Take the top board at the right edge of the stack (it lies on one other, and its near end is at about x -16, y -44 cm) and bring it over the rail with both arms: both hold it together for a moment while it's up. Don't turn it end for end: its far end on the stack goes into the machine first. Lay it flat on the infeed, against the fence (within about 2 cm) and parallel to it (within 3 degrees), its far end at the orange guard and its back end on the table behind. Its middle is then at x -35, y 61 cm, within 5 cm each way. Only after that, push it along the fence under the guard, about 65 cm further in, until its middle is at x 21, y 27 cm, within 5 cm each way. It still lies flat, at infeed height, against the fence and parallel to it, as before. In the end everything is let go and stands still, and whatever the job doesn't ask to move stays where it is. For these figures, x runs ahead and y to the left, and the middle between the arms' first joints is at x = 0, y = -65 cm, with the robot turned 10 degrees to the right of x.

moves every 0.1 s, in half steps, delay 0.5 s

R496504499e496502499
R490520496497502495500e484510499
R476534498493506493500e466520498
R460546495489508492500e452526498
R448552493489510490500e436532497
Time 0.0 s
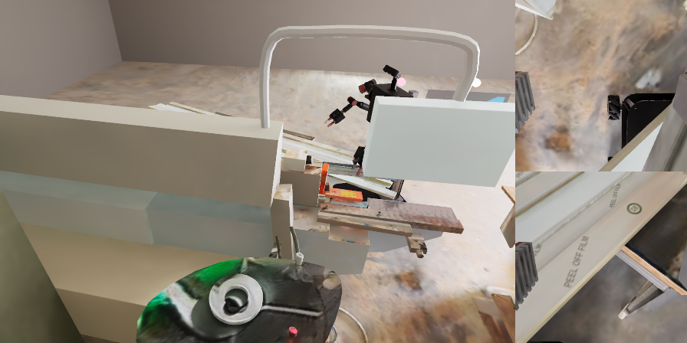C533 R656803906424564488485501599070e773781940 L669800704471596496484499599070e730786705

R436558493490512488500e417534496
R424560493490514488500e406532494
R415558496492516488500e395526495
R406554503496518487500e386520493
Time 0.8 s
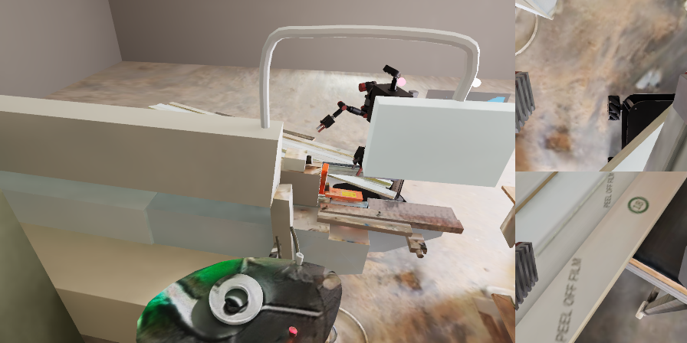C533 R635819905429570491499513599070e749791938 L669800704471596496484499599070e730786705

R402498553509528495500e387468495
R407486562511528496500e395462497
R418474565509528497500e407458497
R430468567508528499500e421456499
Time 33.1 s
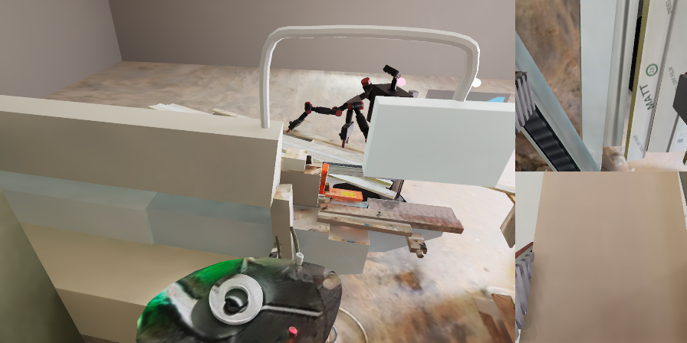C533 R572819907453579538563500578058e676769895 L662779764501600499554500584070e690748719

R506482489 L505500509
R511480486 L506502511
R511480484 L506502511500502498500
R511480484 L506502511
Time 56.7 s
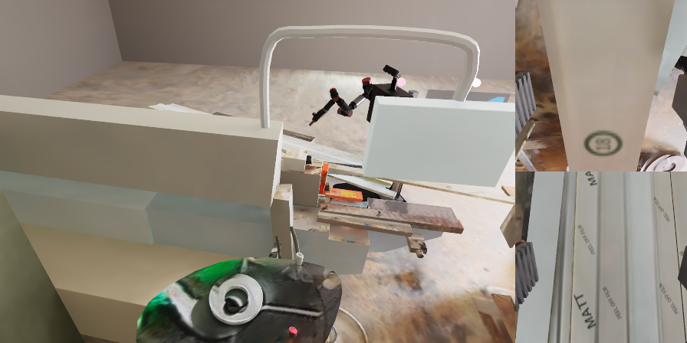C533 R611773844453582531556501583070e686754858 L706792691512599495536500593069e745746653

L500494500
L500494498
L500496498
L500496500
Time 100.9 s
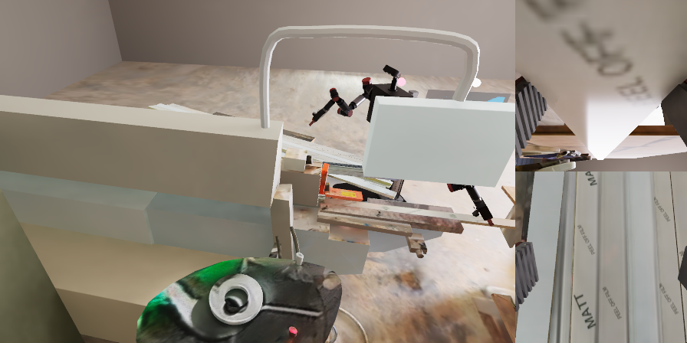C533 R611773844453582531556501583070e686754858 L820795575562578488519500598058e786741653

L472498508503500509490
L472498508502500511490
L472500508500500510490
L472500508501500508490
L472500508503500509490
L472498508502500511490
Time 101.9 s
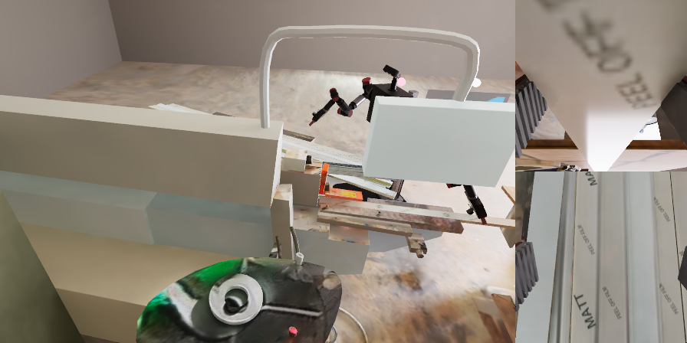C533 R611773844453582531556501583070e686754858 L811795577554583489519500598058e785742654

L470500507503500509490
L470500507503500509490
L470498507501500508490
L470498507501500508490
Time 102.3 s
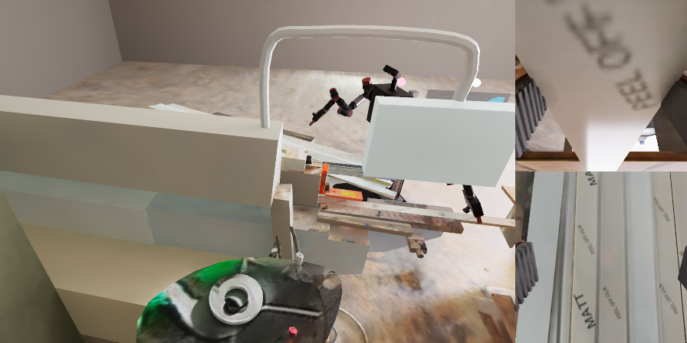C533 R611773844453582531556501583070e686754858 L806795579549587490520500598058e785742654

L475500506501498508490
L475500504501498508490
L471500505501500506490
L470500507501500506490
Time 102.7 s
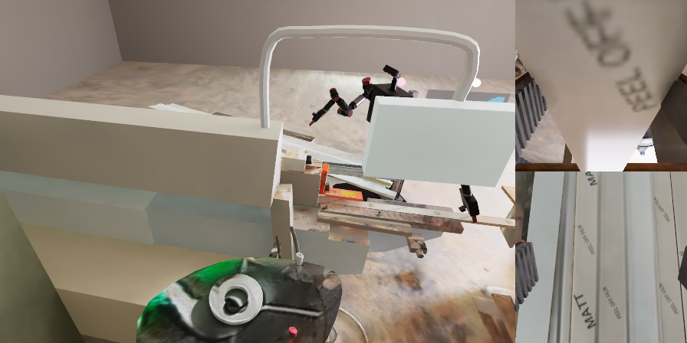C533 R611773844453582531556501583070e686754858 L800795580543590491520500598058e784742653

L471500505501500508490
L471498505501498508490
L471498505501498506490
L471498505501500506490
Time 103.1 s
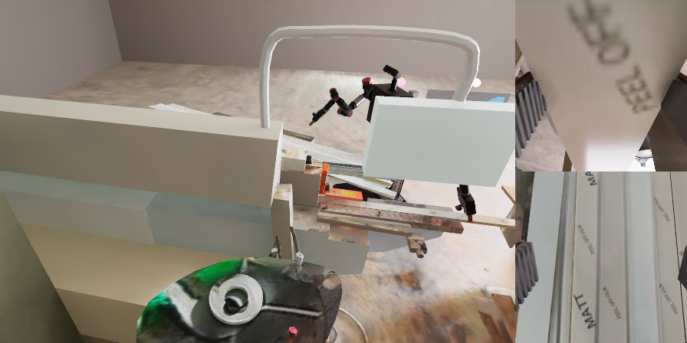C533 R611773844453582531556501583070e686754858 L793795582538592492520500598058e783743653

L473500506501500506490
L473500504501498506490
L471498505501498506490
L471498505501500506490
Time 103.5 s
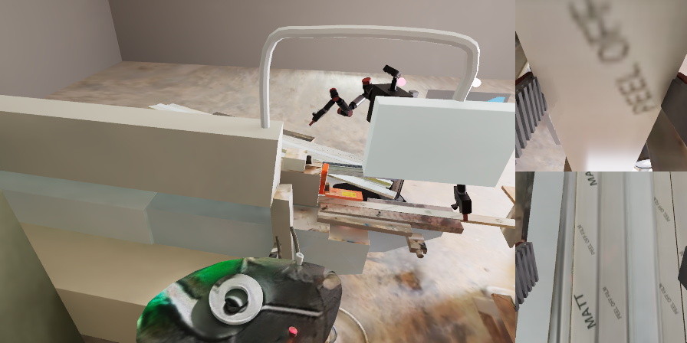C533 R611773844453582531556501583070e686754858 L788795583534594493520500598058e782743653

L471500505501500506490
L471500505501500506490
L471498505501500508490
L471498505501500508490
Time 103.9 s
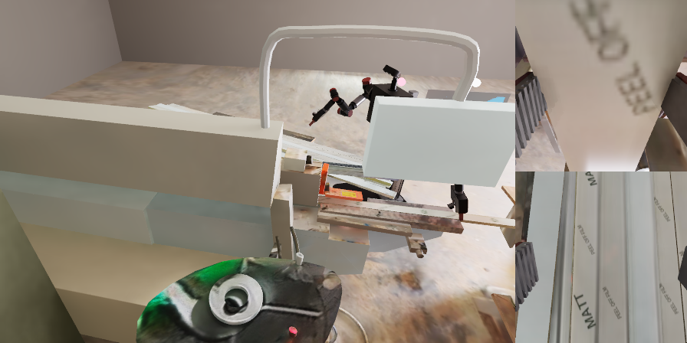C533 R611773844453582531556501583070e686754858 L782795584530595494520500598058e781743653

L471500503501500506490
L473500504501498506490
L471498505501498506490
L469498505501500506490
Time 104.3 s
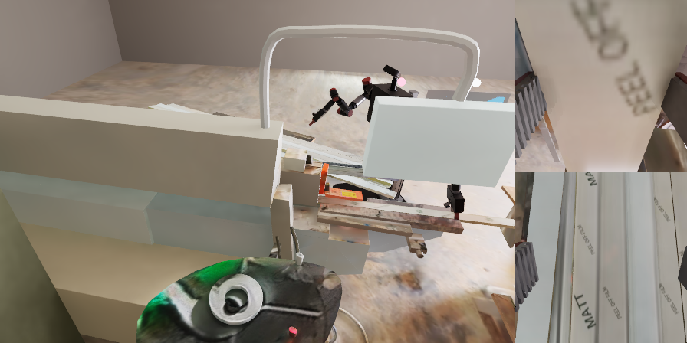C533 R611773844453582531556501583070e686754858 L777795585525597495520500598058e780743653

L469500505501500508490
L471500505501500506490
L471500505501500506490
L471498505501500508490
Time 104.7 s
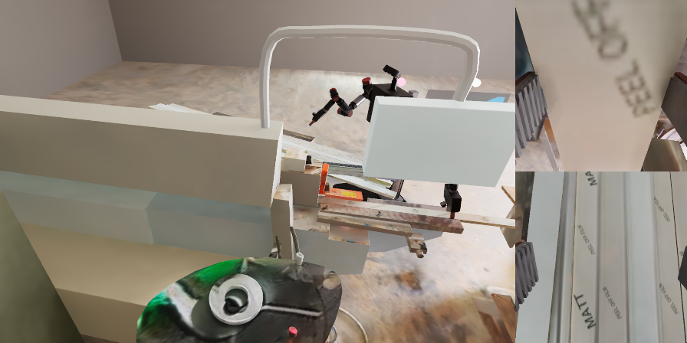C533 R611773844453582531556501583070e686754858 L771795586521598495520500598058e778743652

L473498506501500506490
L473500506503498507490
L471500505503498509490
L469498505501500508490
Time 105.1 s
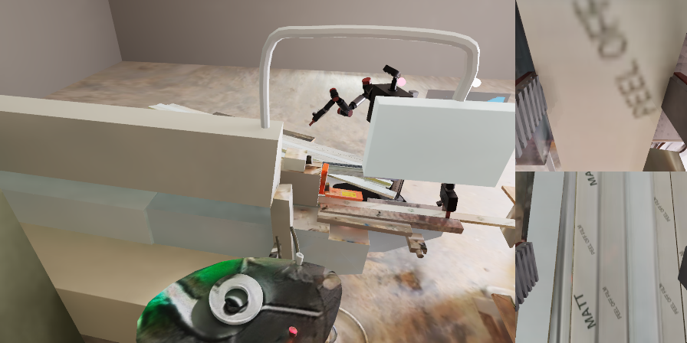C533 R611773844453582531556501583070e686754858 L764795587516599496520501598058e777742652

L469500505501500506490
L469500505501500506490
L469498505501500508490
L468500507501500508490
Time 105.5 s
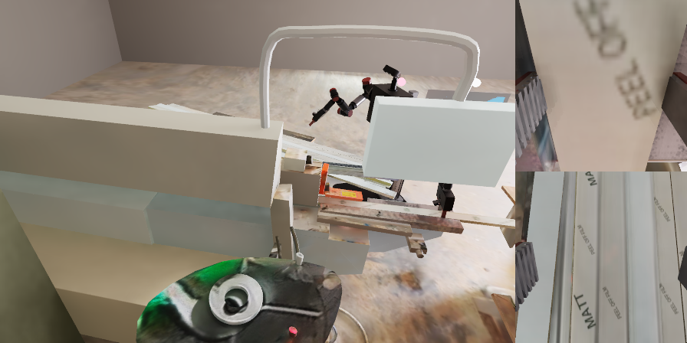C533 R611773844453582531556501583070e686754858 L760795588512599497519500598058e776742652

L473500506501500506490
L473498506501500506490
L469498505503500507490
L469500505503500507490
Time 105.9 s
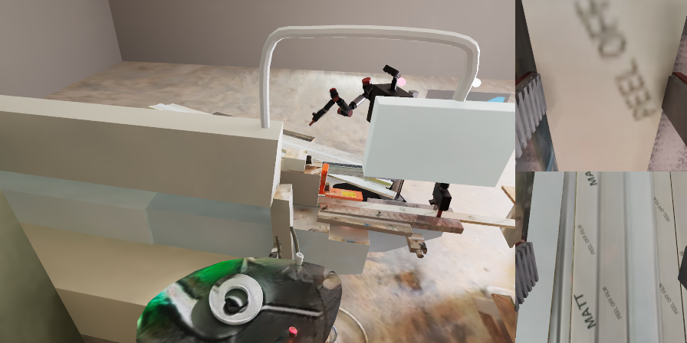C533 R611773844453582531556501583070e686754858 L753795589507600498519500598058e774742651

L469498505501500508490
L469500505501500508490
L468500507501500508490
L468498507501500508490
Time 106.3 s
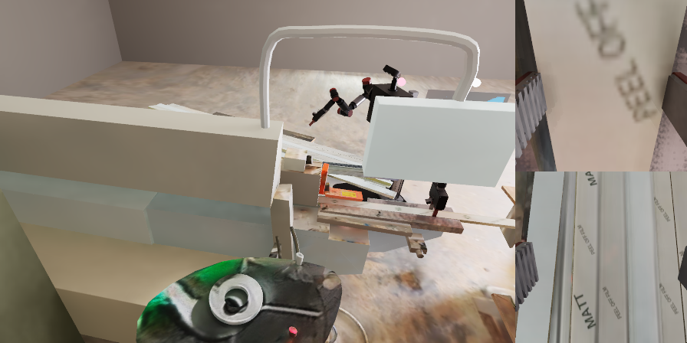C533 R611773844453582531556501583070e686754858 L748795590503600499519500598058e773742651

L473500506503500507490
L473498504501500506490
L469498505501500508490
L468500507503500509490
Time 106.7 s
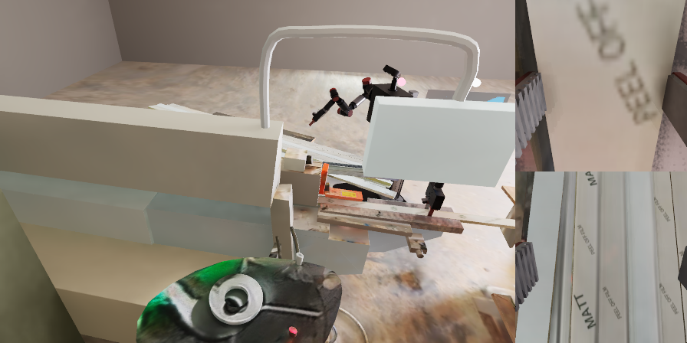C533 R611773844453582531556501583070e686754858 L742795592498600500519501598058e772742651

L469498505501500506490
L469498505501500506490
L468498507503500509490
L468498507503500509490
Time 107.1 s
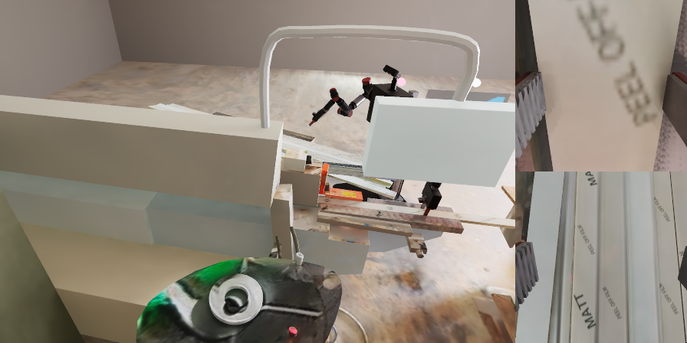C533 R611773844453582531556501583070e686754858 L736795593494600501519501598058e771742651

L471500505501500506490
L471498505501500506490
L469498505501500508490
L469498505501500508490
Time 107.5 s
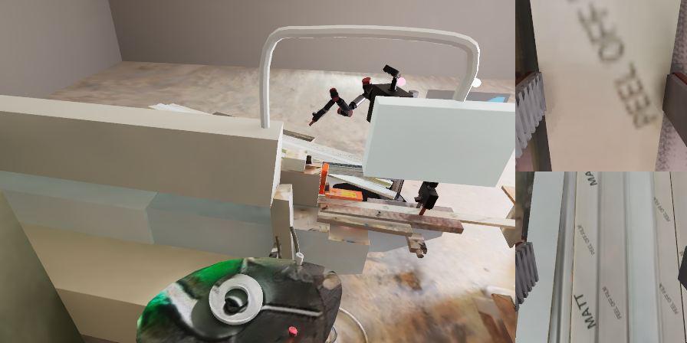C533 R611773844453582531556501583070e686754858 L730795594489599502519500598058e769742651

L468498507501500508490
L466498507501500508490
L467498505503500509490
L469498505503500509490
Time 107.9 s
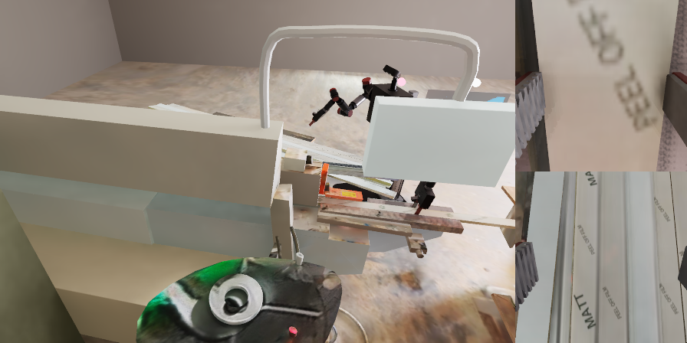C533 R611773844453582531556501583070e686754858 L725795595485599503519500598058e768742651

L469498505501500506490
L469498505501500506490
L469496505501500508490
L469498505501500508490
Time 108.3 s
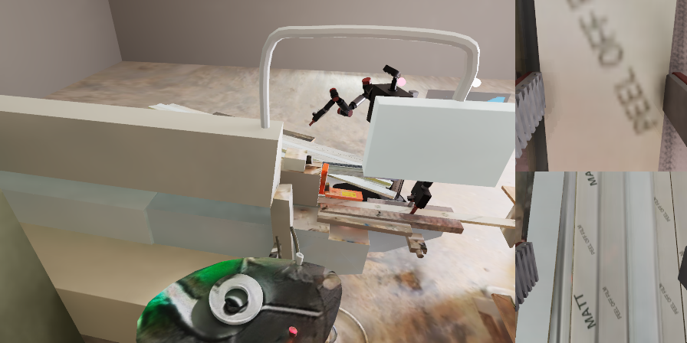C533 R611773844453582531556501583070e686754858 L719794596480598503519500598058e766743651

L467498505501500508490
L467498505501500508490
L467498505501500508490
L465496504503500509490
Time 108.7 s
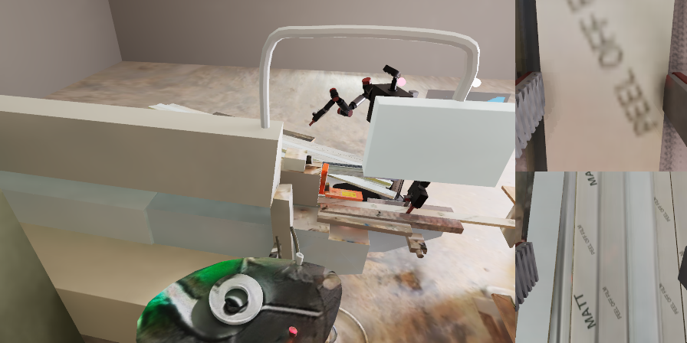C533 R611773844453582531556501583070e686754858 L713794597476597505519500598058e765743651

L467496505501500508490
L500500500500500500490
L500500500500500500490
L493500503
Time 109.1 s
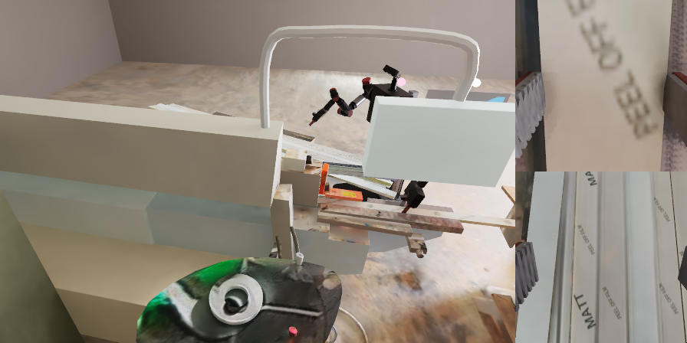C533 R611773844453582531556501583070e686754858 L707794598472596505519500598058e763744651

L504500501
hold
hold
hold
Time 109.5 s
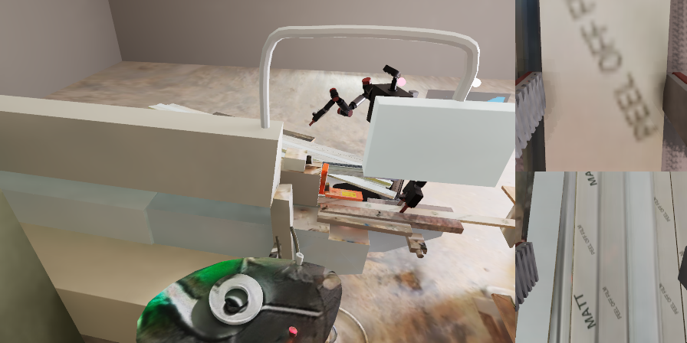C533 R611773844453582531556501583070e686754858 L706794598471596505519500598058e763744651

L494498501
L488498500502500502490
L486498502501500504490
L484496501499500506490
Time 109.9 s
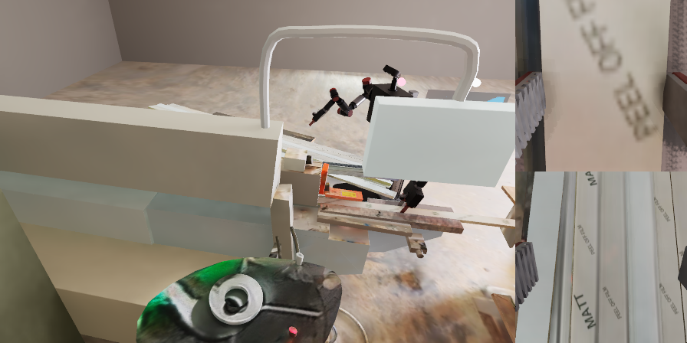C533 R611773844453582531556501583070e686754858 L706794598470595505519501598058e763744652

L484496501
L484498501501500504490
L477498502503500507490
L471498503501500508490
L467496505501500508490
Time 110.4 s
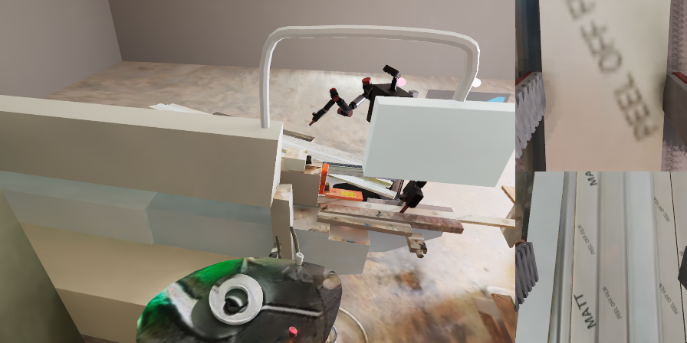C533 R611773844453582531556501583070e686754858 L705794599470595506519500598058e762744651

L467498505501500508490
L500500500500500500490
L500500500500500500490
L492502501
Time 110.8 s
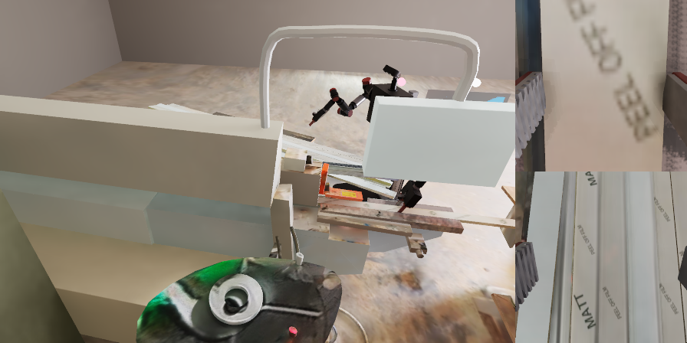C533 R611773844453582531556501583070e686754858 L702794599467594507519500598058e761744651

hold
hold
hold
hold
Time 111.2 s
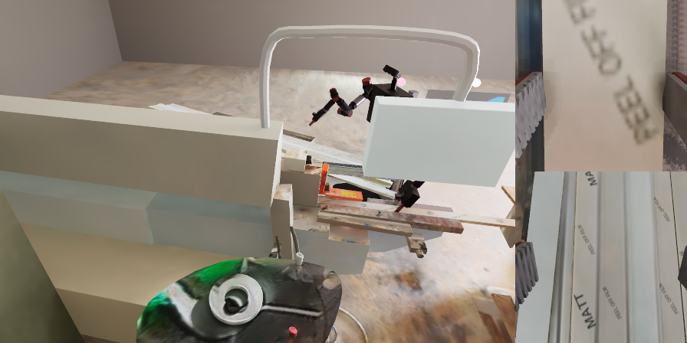C533 R611773844453582531556501583070e686754858 L700794600465593507519500598058e760745652

L496500501
L489498502500500502490
L488498502
L486498502501500504490
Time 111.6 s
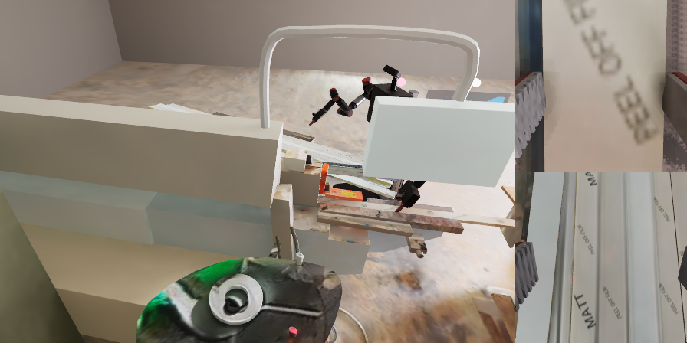C533 R611773844453582531556501583070e686754858 L699794600464593507519500598058e760745652

L486498502
L486498502
L482498501499500504490
L484498501
L500500500500500500490
L500500500500500500490
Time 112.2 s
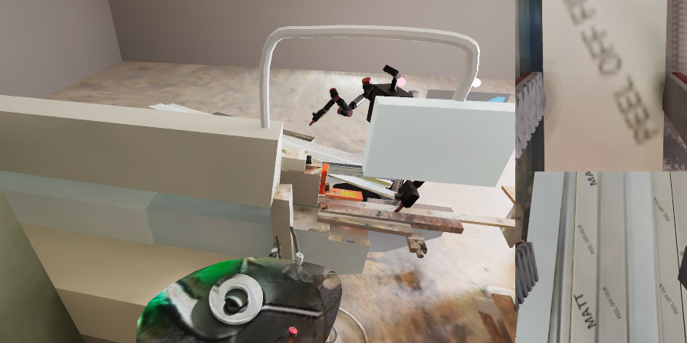C533 R611773844453582531556501583070e686754858 L698794600464593507519500598058e760745652

L495502503
L506502501
L502500498
hold
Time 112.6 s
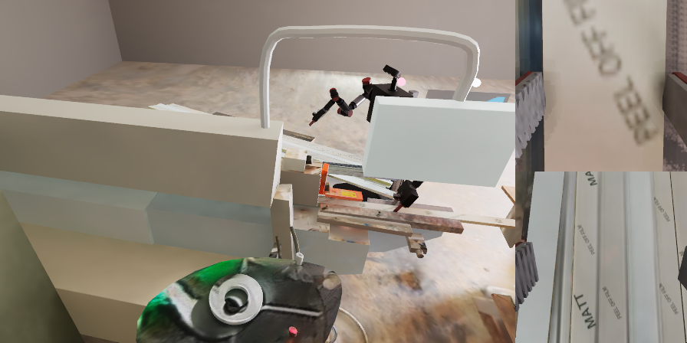C533 R611773844453582531556501583070e686754858 L697794600463593507519500598058e759745652

hold
L494500501
L489500502
L490498500500500502490
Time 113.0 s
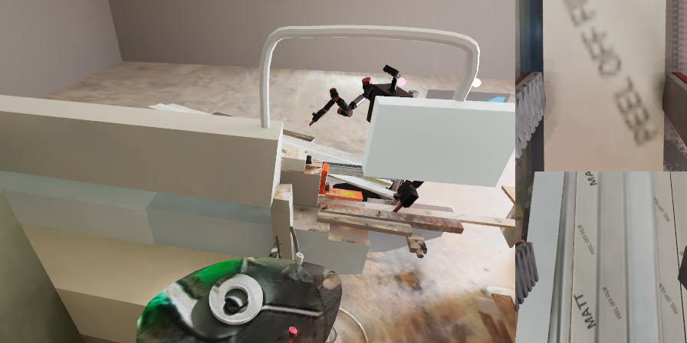C533 R611773844453582531556501583070e686754858 L697794600462592507519500598058e759746652

L488498500499498504490
L486498500501498504490
L484498501
L500500500500500500490
L500500500
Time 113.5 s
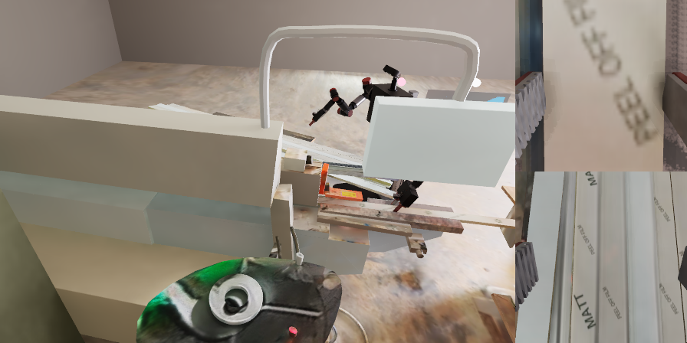C533 R611773844453582531556501583070e686754858 L697794600463593507519500598058e759745652

L496496499
hold
hold
L494498501
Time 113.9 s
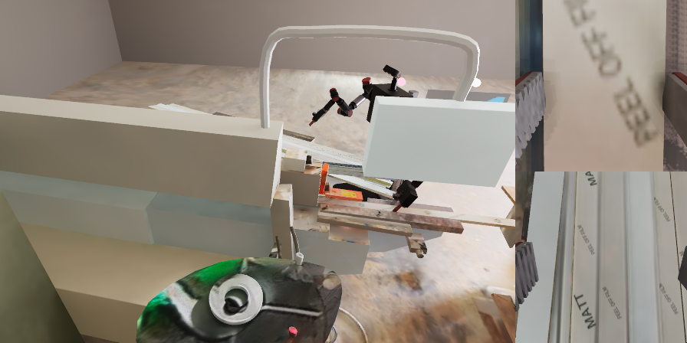C533 R611773844453582531556501583070e686754858 L696794600462592507519500598058e758746652

L488496500
L481496503
L475498504
L473498504502500502490
L473496506
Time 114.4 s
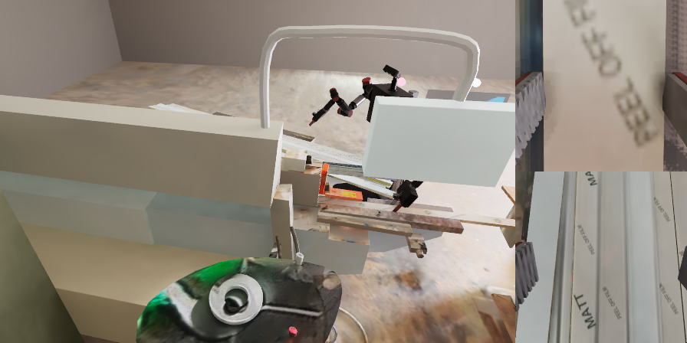C533 R611773844453582531556501583070e686754858 L696794600462592507519500598058e758746652

L471496505
L471496503499500504490
L471496503
L471498505
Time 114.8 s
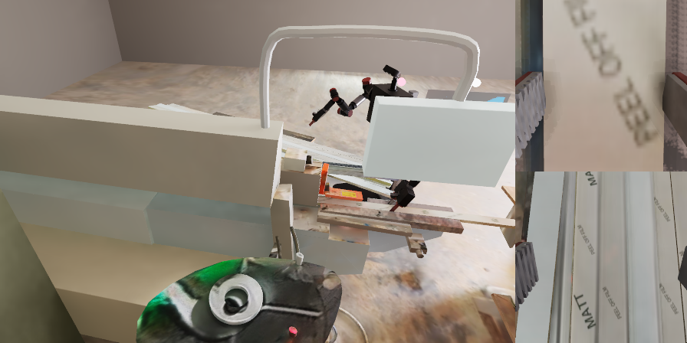C533 R611773844453582531556501583070e686754858 L692794601462592508519500598058e756745652

L471498505501498504490
L471496505
L469496503
L469496503499500504490
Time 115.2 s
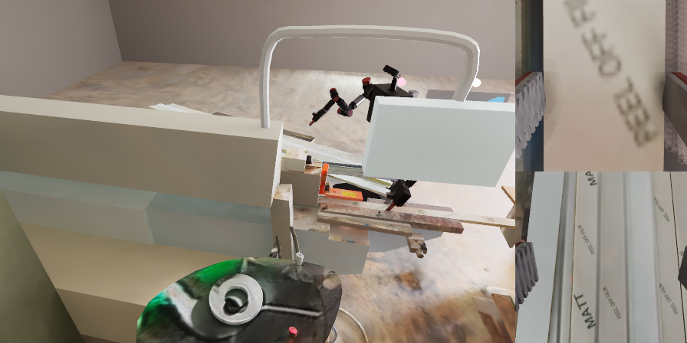C533 R611773844453582531556501583070e686754858 L686793602461592508519500598058e753744652

L471496505
L471498505501500504490
L469496505
L471496503
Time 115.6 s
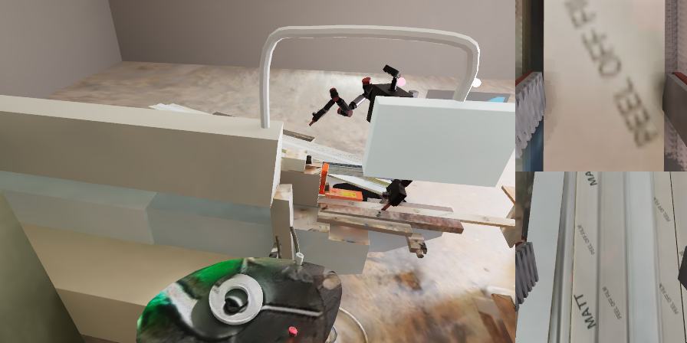C533 R611773844453582531556501583070e686754858 L680793603459591508519500598058e750743652

L480496501
L484496501499500504490
L479496503
L477498502501500504490
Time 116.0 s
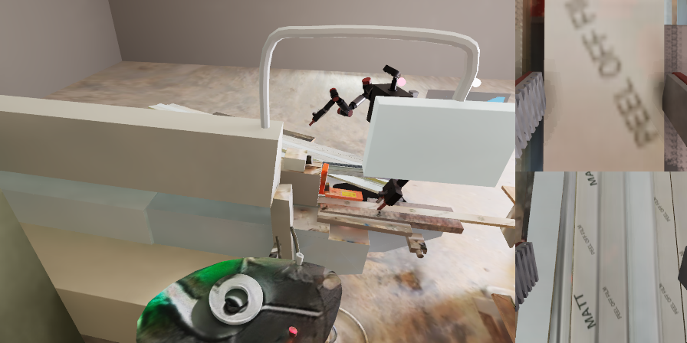C533 R611773844453582531556501583070e686754858 L675793604458590509519499598058e747743653

L477496502
L479496503
L481496503499500504490
L484496501
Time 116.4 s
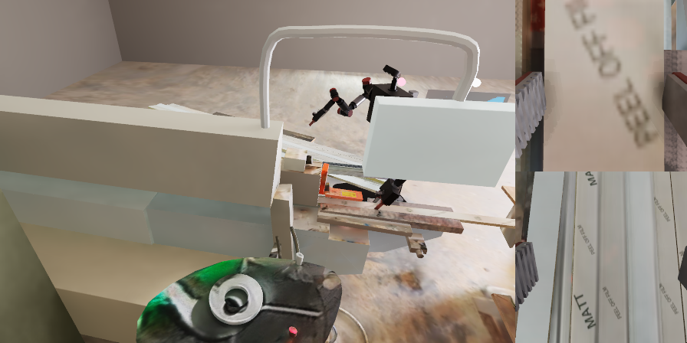C533 R611773844453582531556501583070e686754858 L671793605457590509519499598058e745742653

L486498500
L490498500
L492496501
L490496500
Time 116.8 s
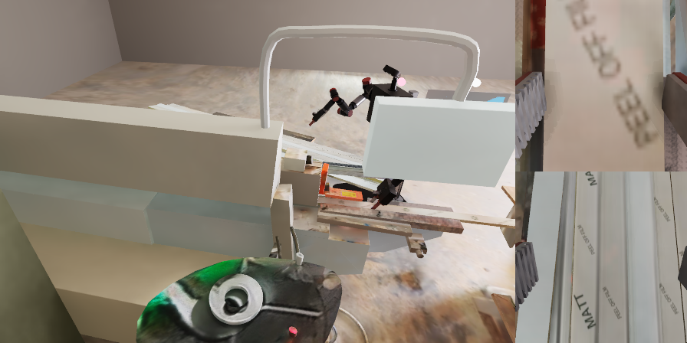C533 R611773844453582531556501583070e686754858 L667793606455589509519499598058e742741653

L488498500499500504490
L488498500
L490496500
L490496500
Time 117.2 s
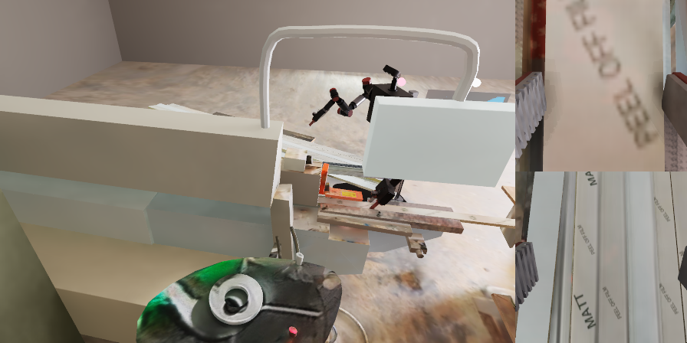C533 R611773844453582531556501583070e686754858 L665793606455589509519499598058e741741654

L492498501
L492496499
L492496499
L492498501
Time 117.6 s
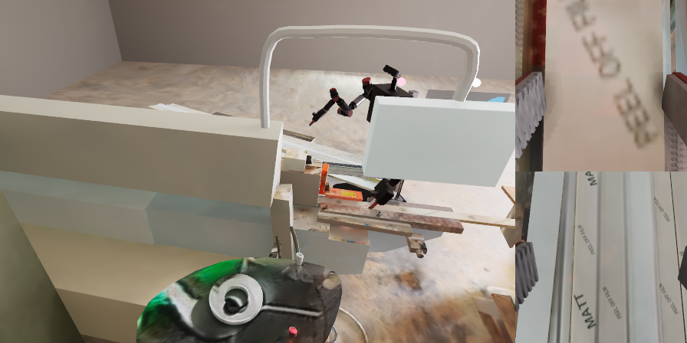C533 R611773844453582531556501583070e686754858 L663793607454588509519499598058e740741654

L492498501499500504490
L492496499
L494498499
L492496499
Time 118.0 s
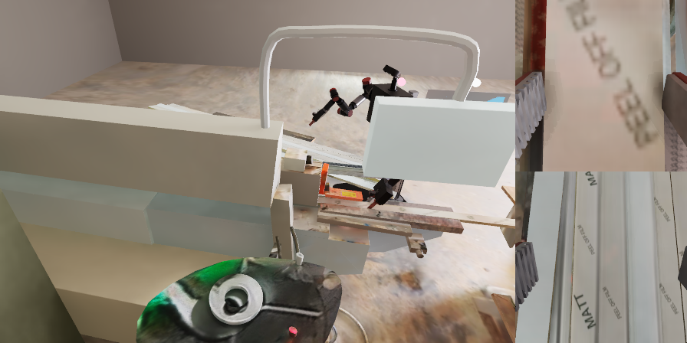C533 R611773844453582531556501583070e686754858 L662793607454588510519499598058e739740654

L490496498
L492498501
L492498501
L494496499
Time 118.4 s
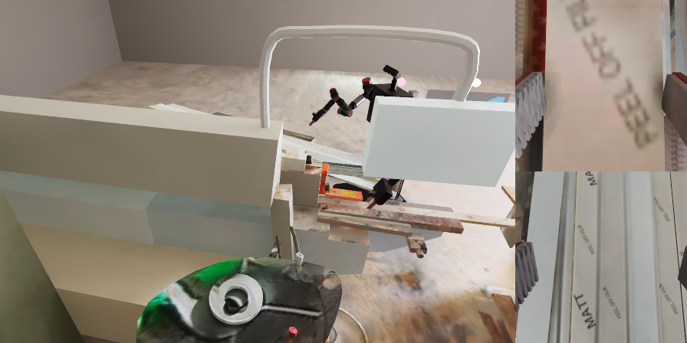C533 R611773844453582531556501583070e686754858 L661793607453588509519499598058e739740654

L496496499
L496498499
L496498497
L496496497
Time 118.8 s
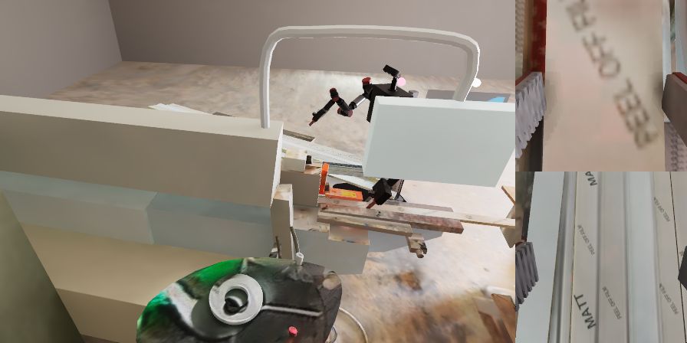C533 R611773844453582531556501583070e686754858 L660793607453588509519499598058e738740654

L496496499
hold
hold
hold
hold
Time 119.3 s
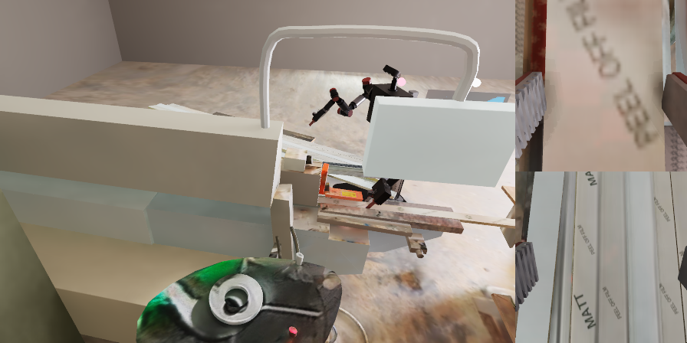C533 R611773844453582531556501583070e686754858 L660793607453588510519499598058e738740654

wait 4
L498498498500500502514
L498498498500500502506
L498498500
L500500500500500500500
L500500500500500500500
